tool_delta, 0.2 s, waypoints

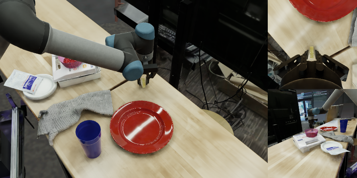R 43 895 857, 0 100 0, -99 0 -11, 26. Camera 924, 0 74 67, 100 0 0

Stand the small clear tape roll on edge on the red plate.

R500500497500500500474
